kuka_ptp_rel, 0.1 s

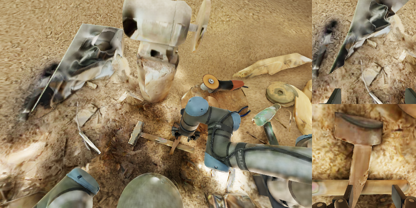R joints -23 -117 -116 -43 102 85, 268 -65 76, -22 -3 -97, -31 -94 10, 58. L joints -47 -53 -111 -85 71 41, 375 537 530, 49 -2 -87, -3 -100 0, 87. Camera 166 129 796, 41 -8 -91, -9 -99 5

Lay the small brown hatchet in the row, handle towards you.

R: PTP_REL {A1 -0.94, A2 -0.65, A3 -0.24, A4 2.04, A5 0.10, A6 1.18}
R: GRIP(57.6)
